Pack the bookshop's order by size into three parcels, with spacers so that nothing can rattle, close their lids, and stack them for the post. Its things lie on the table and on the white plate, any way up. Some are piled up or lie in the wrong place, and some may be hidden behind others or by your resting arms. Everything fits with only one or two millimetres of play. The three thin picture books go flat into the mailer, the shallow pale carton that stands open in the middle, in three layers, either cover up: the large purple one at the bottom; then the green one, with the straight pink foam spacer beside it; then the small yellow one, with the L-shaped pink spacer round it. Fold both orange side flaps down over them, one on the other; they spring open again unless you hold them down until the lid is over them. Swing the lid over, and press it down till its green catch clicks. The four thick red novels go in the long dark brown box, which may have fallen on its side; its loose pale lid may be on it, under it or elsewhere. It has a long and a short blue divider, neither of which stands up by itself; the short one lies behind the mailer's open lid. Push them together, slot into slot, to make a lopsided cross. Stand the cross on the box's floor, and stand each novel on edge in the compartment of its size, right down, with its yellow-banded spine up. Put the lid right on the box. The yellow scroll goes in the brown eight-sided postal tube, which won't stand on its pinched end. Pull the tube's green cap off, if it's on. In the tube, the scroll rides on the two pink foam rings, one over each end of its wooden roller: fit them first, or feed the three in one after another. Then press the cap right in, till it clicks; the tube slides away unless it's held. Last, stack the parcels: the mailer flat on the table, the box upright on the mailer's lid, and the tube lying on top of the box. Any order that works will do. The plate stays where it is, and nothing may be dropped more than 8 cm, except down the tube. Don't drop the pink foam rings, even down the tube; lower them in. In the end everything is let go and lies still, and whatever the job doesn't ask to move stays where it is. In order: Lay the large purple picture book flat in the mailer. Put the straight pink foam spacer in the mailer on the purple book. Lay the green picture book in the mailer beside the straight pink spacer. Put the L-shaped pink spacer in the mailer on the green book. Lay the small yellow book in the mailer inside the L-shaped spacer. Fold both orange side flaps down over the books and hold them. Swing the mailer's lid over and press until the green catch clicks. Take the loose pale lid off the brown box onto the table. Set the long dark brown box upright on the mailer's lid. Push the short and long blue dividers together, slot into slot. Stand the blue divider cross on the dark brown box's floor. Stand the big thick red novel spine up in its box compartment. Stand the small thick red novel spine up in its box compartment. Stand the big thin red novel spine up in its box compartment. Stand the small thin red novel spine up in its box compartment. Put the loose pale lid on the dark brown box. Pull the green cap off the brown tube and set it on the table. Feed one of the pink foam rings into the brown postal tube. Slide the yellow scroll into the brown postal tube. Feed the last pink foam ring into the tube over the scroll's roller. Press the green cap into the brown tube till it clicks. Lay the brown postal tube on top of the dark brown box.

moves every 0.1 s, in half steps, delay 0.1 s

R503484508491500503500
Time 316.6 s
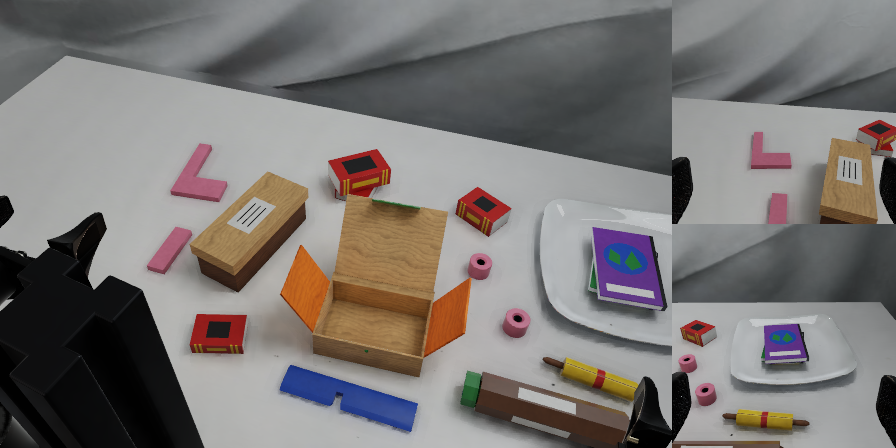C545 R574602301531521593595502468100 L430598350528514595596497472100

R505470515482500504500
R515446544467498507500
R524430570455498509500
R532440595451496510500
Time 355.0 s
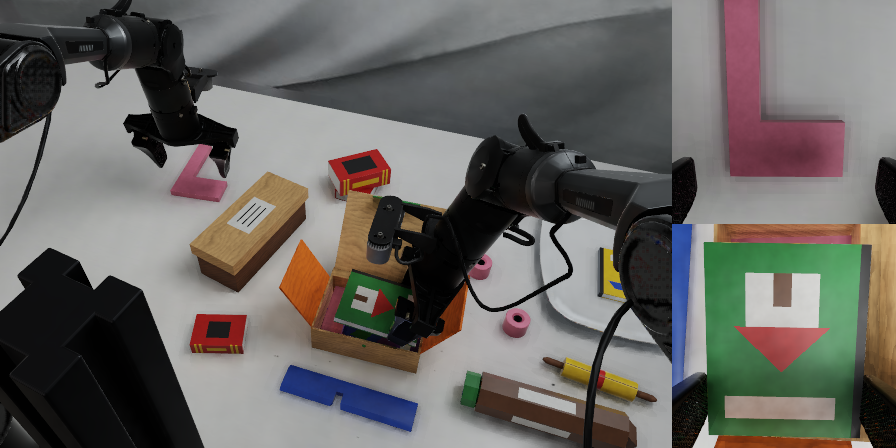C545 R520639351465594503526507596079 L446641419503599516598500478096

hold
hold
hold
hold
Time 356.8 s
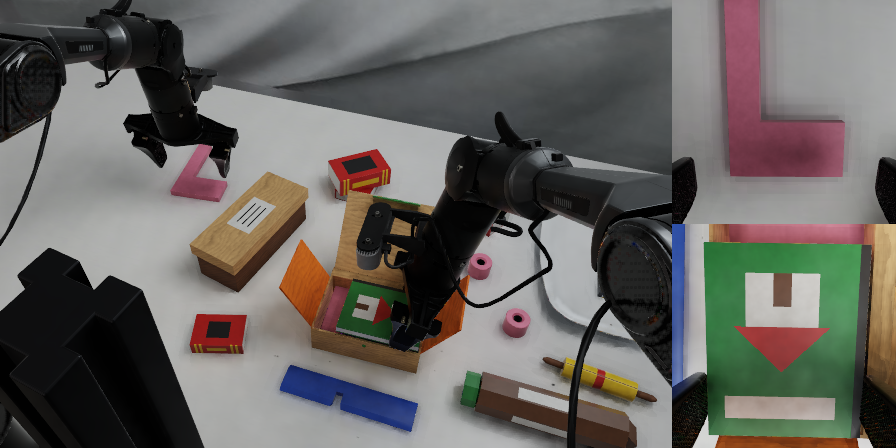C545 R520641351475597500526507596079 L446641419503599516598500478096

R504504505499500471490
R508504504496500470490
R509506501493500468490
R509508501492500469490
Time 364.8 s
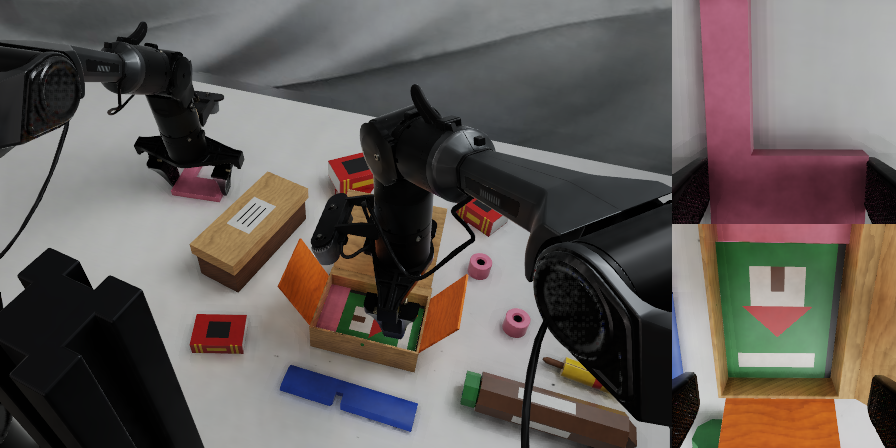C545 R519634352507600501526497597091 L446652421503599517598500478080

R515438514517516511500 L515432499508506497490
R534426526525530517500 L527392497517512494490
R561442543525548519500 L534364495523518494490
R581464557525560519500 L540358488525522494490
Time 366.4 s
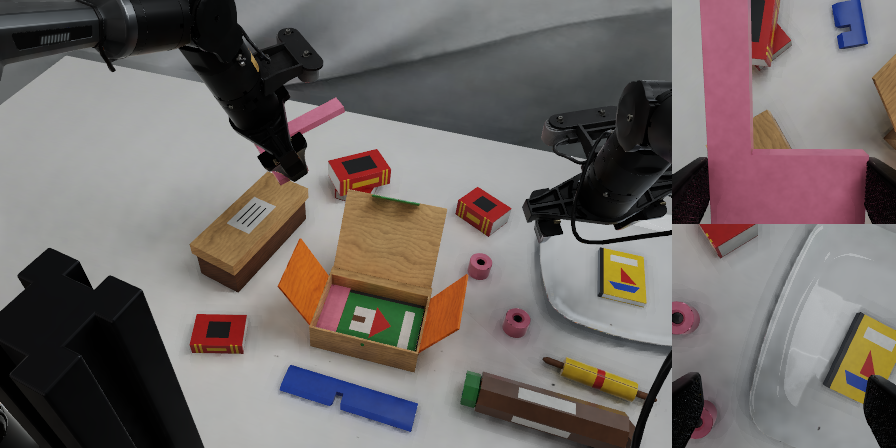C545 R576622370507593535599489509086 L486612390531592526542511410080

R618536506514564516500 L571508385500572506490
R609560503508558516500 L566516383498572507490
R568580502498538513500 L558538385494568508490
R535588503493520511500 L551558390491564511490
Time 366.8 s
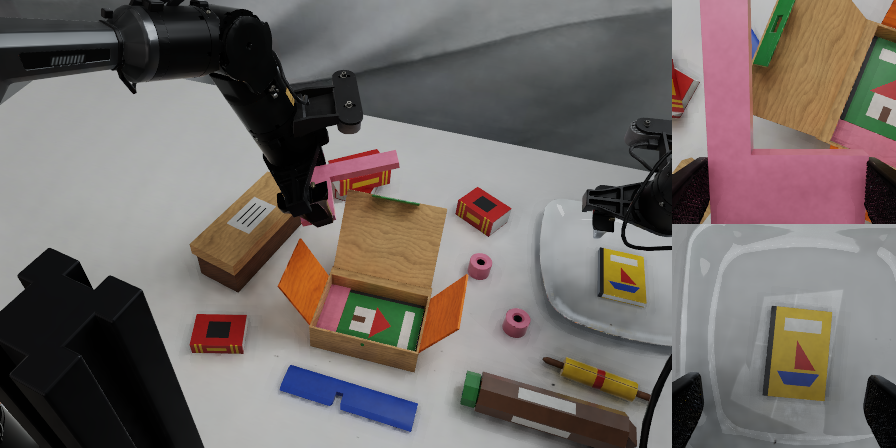C545 R594627370513592538597497475086 L497615373535593513505512401080

R512568504492510509500 L537586409484550516490
R504550507496506506500 L524608428478538522490
R503528509 L512602447478526522490
R504512511 L504588456481520519490
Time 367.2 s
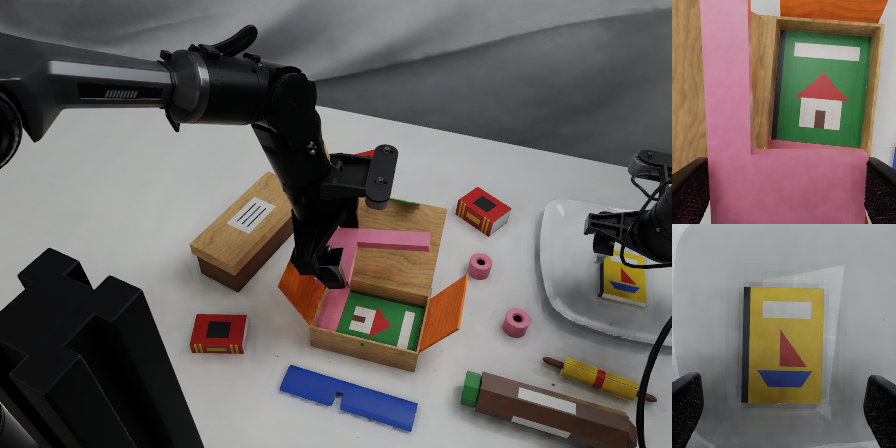C545 R596638369511594531596498471086 L503629360528596498478504402080

R505506513504504501500 L504556467485514511490
R505504513504504501500 L504534475490512508490
R506504511504504501500 L504514482492508503490
R506504511505504502500 L504504486494506502490
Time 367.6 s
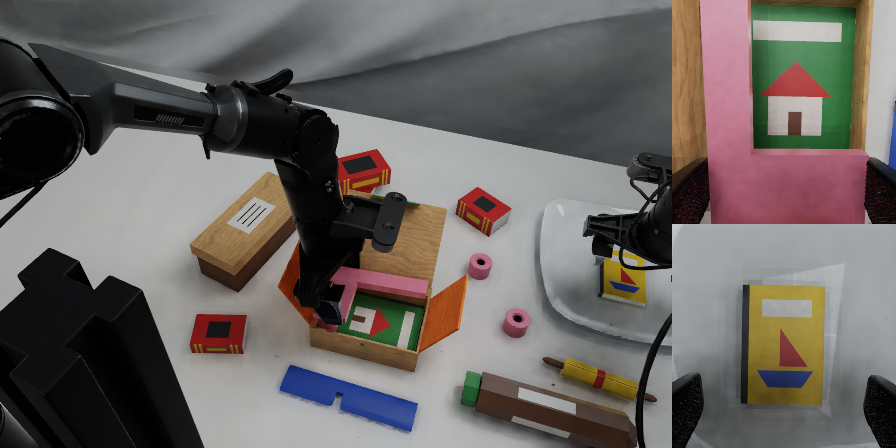C545 R596638369511594531596499471086 L503639357520597490472496404079

R504504511 L504498488496504499490
R503502508 L504496488
R503500503 L504496488
R504498501 L505496490
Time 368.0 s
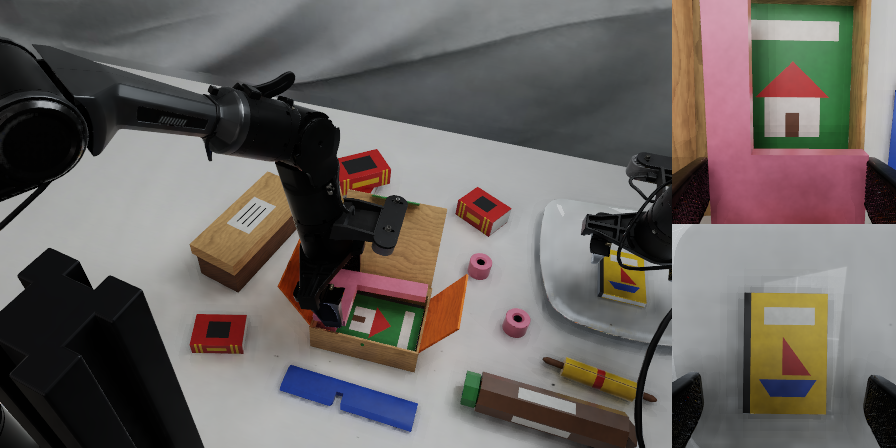C545 R596639370511594533595500470086 L503640356520597489472495404079

R504498501 L503498490
L502498495
hold
hold
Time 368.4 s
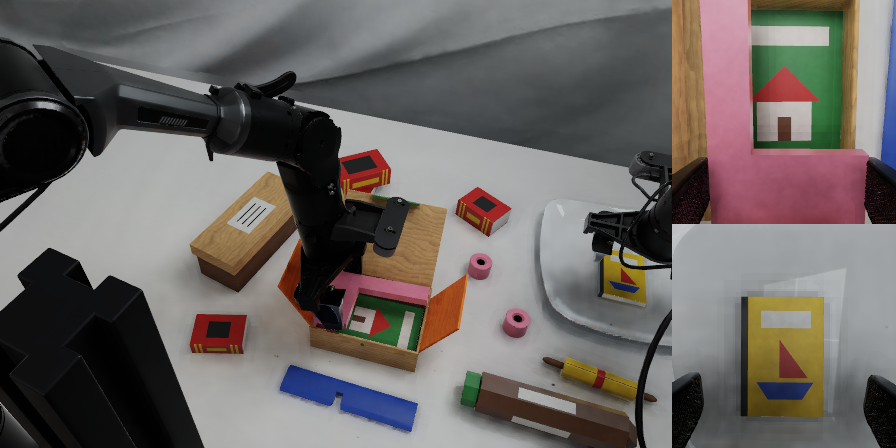C545 R597639370511594533595500469086 L504639355520597488471494405079

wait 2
L502508499
L503516501
L503518501
L498512507
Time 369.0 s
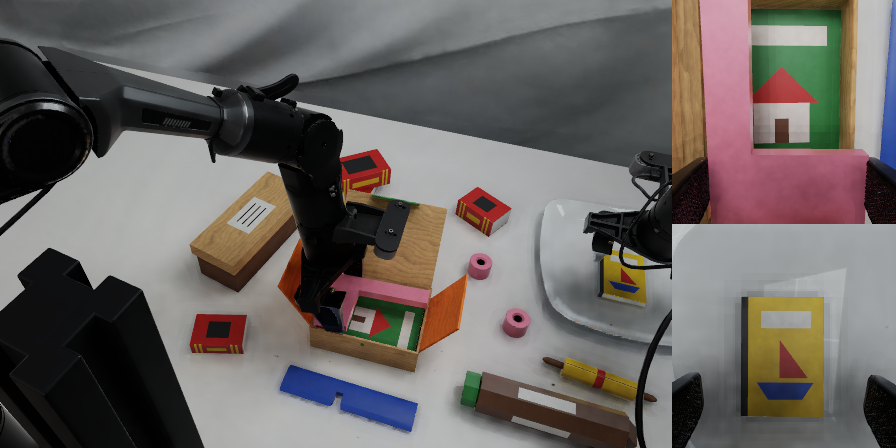C545 R597639370511594533595500469086 L504641355520597487470493405079

L496506512
L493504515
L494502515
L496502512
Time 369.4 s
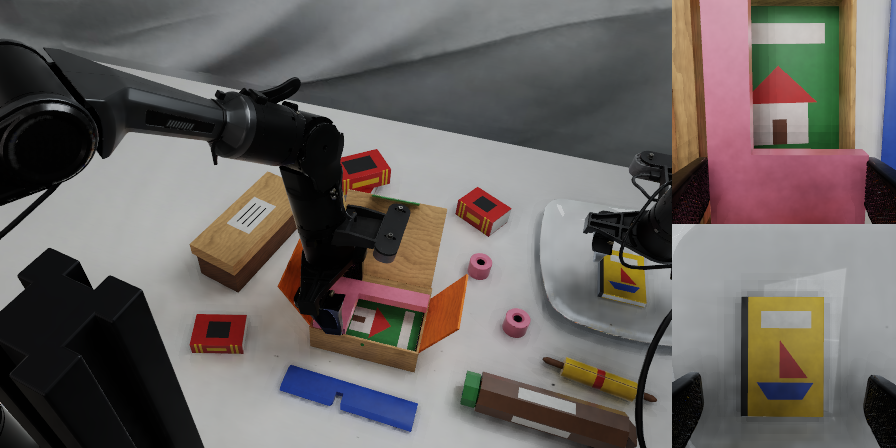C545 R597639370511594533595500469086 L503641355519597486469493405079

L498504511507496502490
L499506509513496502490
L499508511518498502490
L499508509518498504490
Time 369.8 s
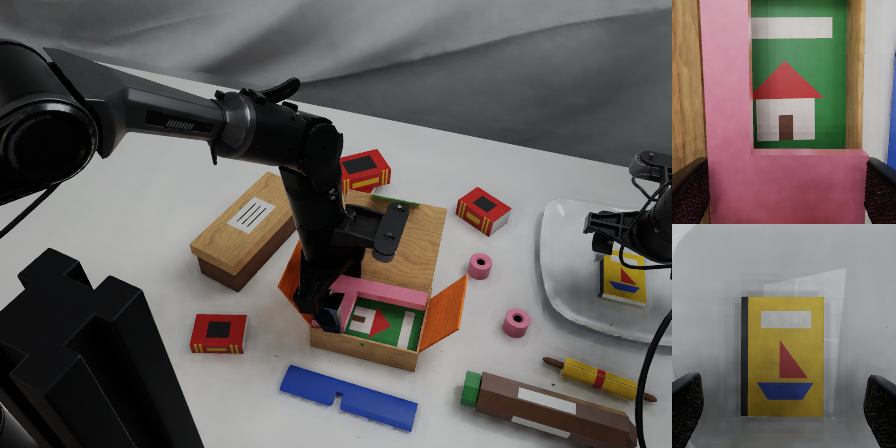C545 R597639370511594533595500469086 L503642355519598489469495405079

L497506510514498504490
L496504508509496501490
L496504508506496500490
L498504505
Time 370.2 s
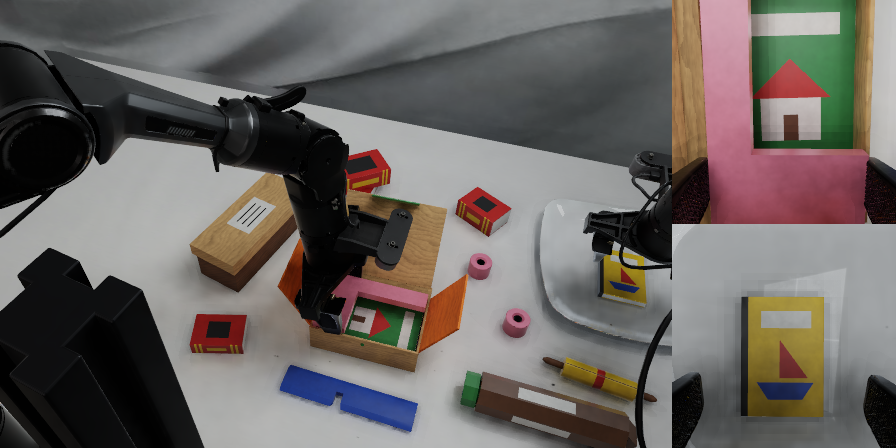C545 R597639370511594533595500469086 L503642356517598494469500405079

L498502505
L498502505
L498502505
L499502504
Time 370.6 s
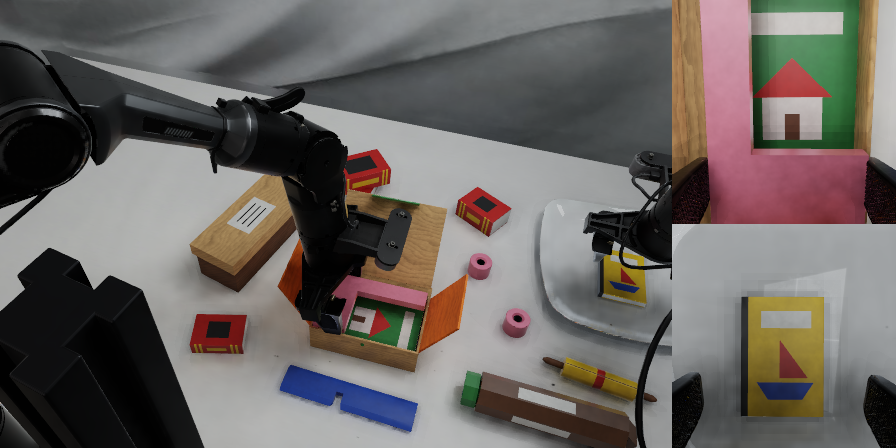C545 R597639370511594533595500469086 L503642356517598495470501405079

L499502503
hold
hold
L499502503
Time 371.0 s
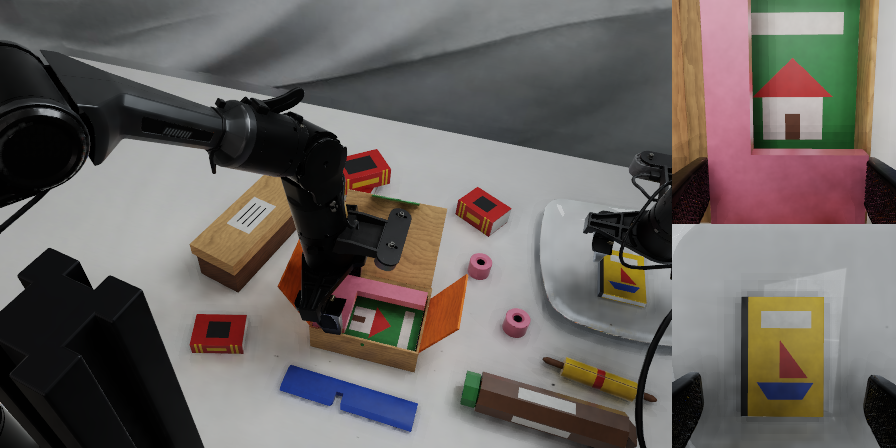C545 R597639370511594533595500469086 L503642356517598496470501405079

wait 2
L501502502500500500514
L501502502500500500512
L500502500498500501508
L496504495
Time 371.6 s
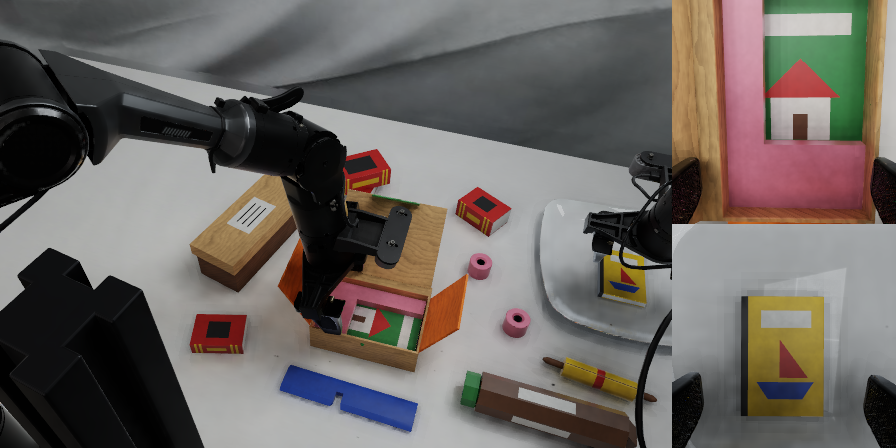C545 R597639370511594533595500469086 L504642357518598498470503405090

L498504494
L498504494
L498504494
L498502494
L499502496
L499502496
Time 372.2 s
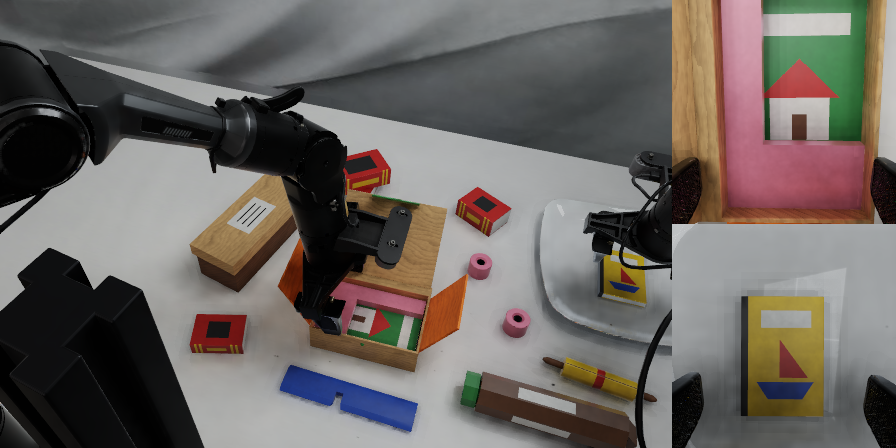C545 R597639370511594533595500469086 L504642357518598497470503405090

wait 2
L496472499
L492444501497498499500
L494446500
L501452508
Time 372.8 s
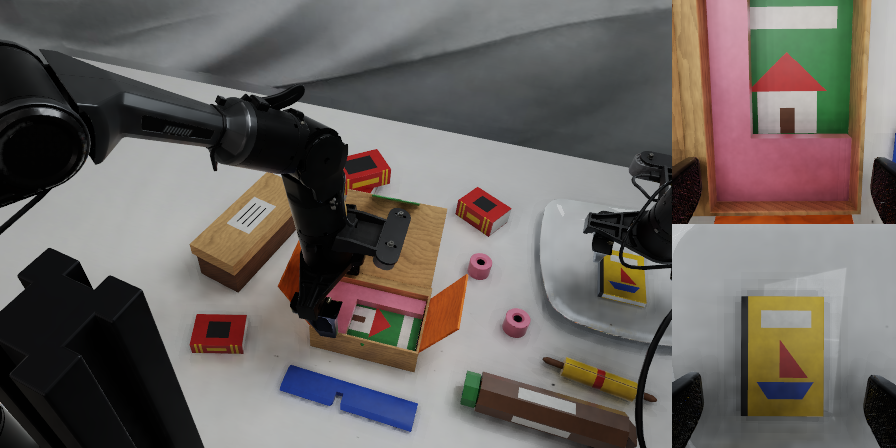C545 R597639370511594533595500469086 L502641355515599494470499405090

L508464510504498494500
L508470510504498494500
L508472510504498494500
L508474510506498494500
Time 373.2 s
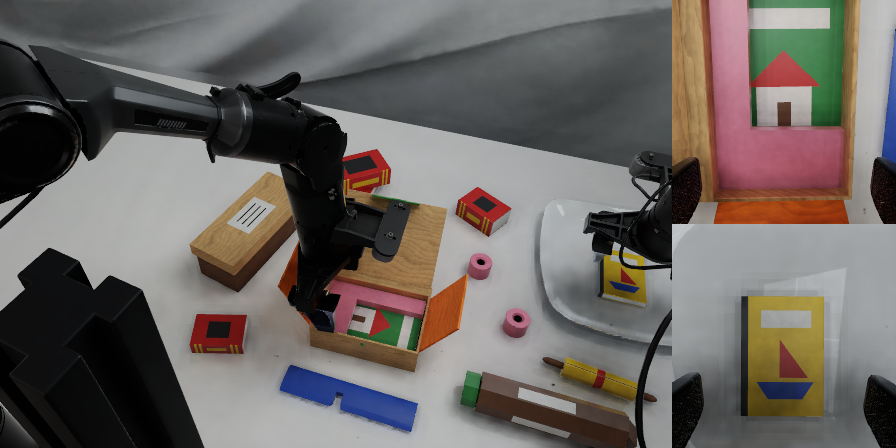C545 R597639370511594533595500469086 L502638355515599493470498405090

L505478509504498494500
L504484507
L502492506
L501496502
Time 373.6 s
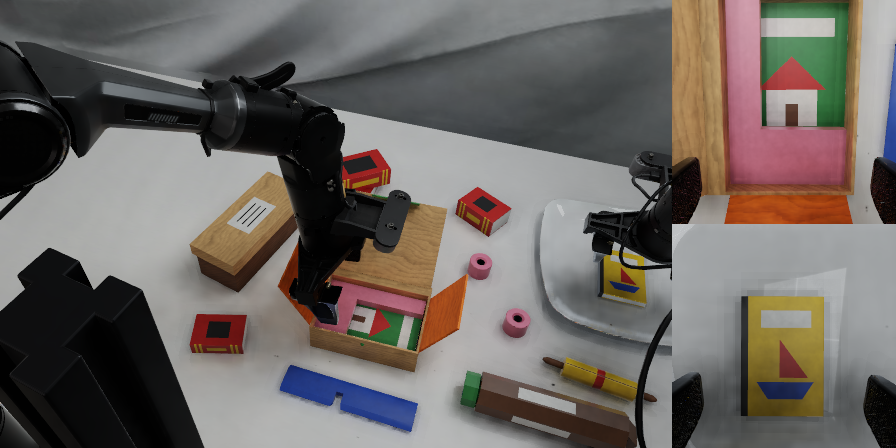C545 R597639370511594533595500469086 L503636356517598495470500404090

hold
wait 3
R501526510
R503552520499498498500
R502558525
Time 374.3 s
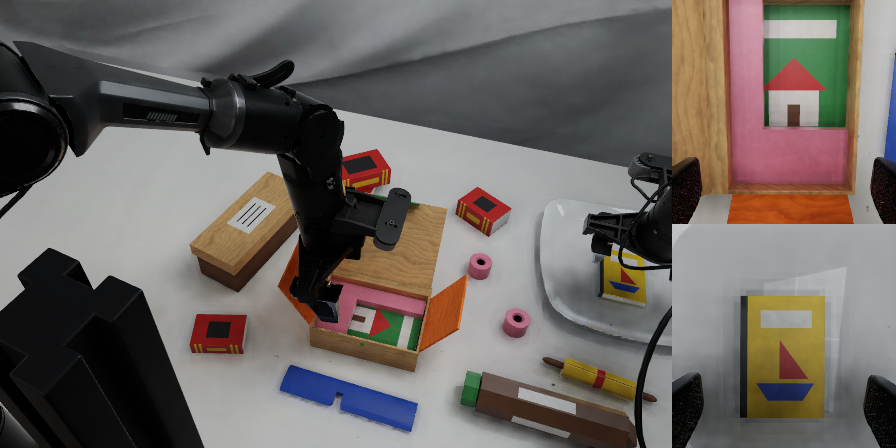C545 R597641370510594532595500469086 L503635357518598495471501404090

R503550527
R501526523
R502510518506496498500
R501500515504496499500
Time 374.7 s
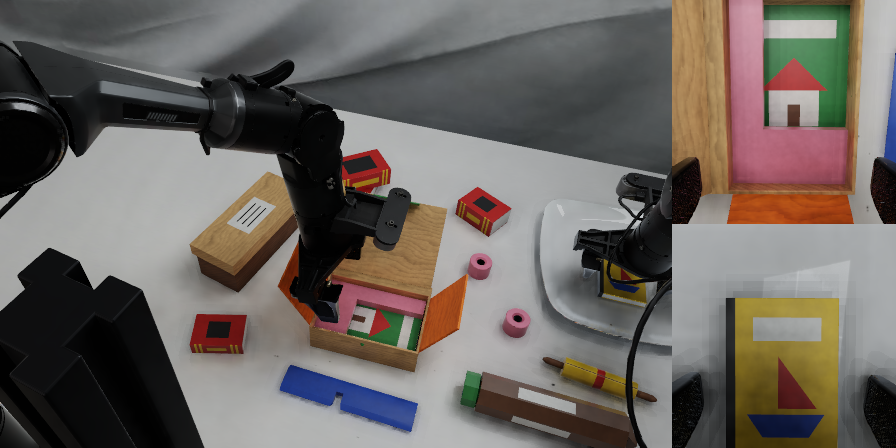C545 R597650372510595531595500469086 L503635357518598495471501404090

R499498511
R499496509
R498498507
R498498507
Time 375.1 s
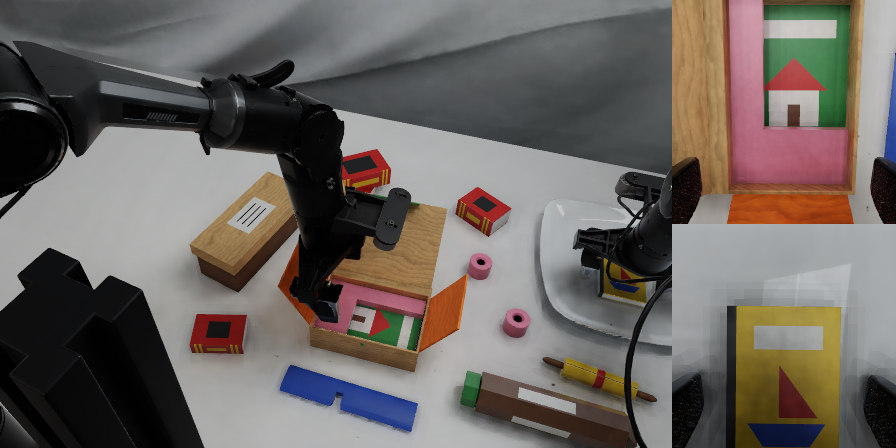C545 R597650373510594531595500470086 L503635357518598495471501404090

R498498505
R498498505
R498498505
hold
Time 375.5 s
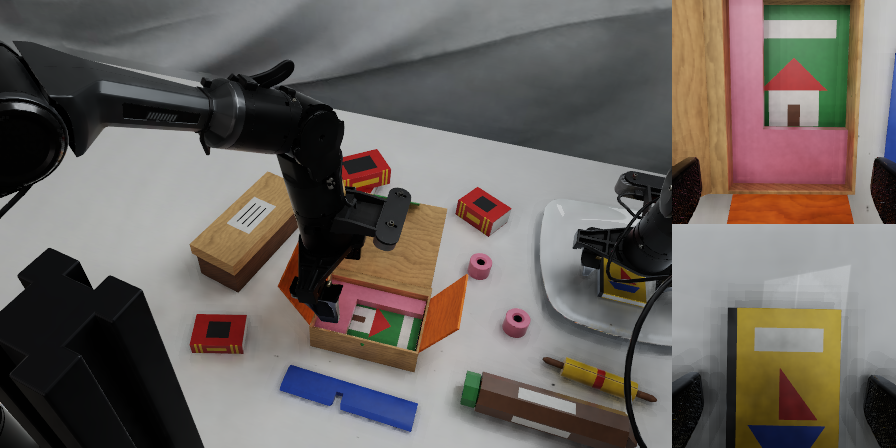C545 R597650374510594532595500470086 L503635357518598495471501404090

hold
hold
hold
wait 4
R498500501499500498461
